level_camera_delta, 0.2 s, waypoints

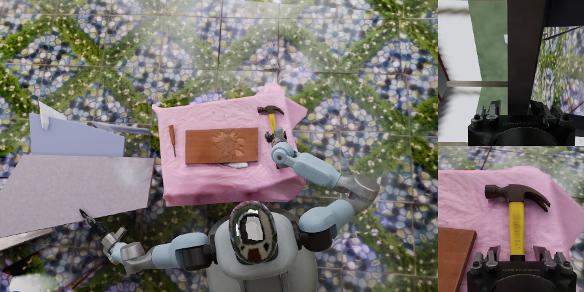R 98 1837 544, -7 82 57, 99 0 12, 56. L -874 1888 165, -73 0 69, 1 100 0, 50. Camera 1853, -9 96 25, 100 10 0

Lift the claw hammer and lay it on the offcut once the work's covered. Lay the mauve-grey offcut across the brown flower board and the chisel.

R500502502500500500459 L493498505500499499460
